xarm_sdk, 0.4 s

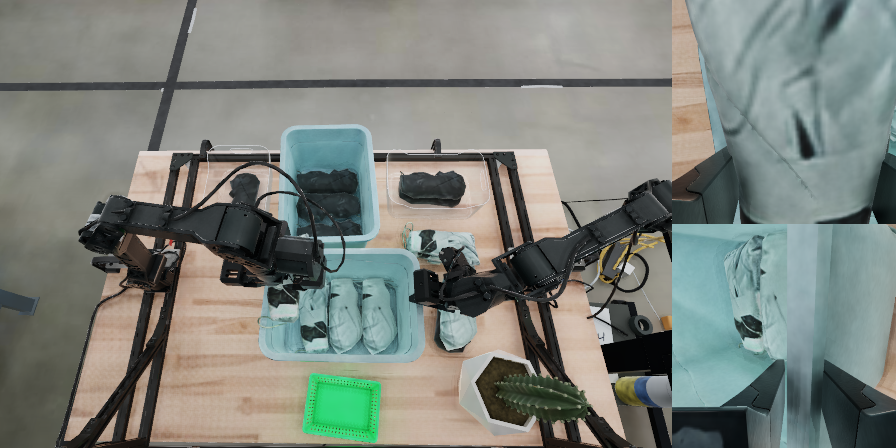R -88 -149 174, 3 68 -73, -2 -73 -68, 16. L -62 117 224, 0 -13 -99, -8 -99 13, 54. Camera -260 7 934, 41 1 -91, 0 -100 -1
right.set_servo_cartesian([-87.5, -148.8, 173.9, -136.9, -0.6, -1.8])
right.set_gripper_position(166)
left.set_servo_cartesian([-61.9, 117.5, 223.8, 172.5, -0.3, -4.4])
left.set_gripper_position(575)

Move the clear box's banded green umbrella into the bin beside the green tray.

right.set_servo_cartesian([-87.5, -148.8, 173.9, -136.8, -0.6, -1.8])
right.set_gripper_position(0)
left.set_servo_cartesian([-79.9, 101.8, 210.0, 173.4, -0.6, -3.7])
left.set_gripper_position(145)
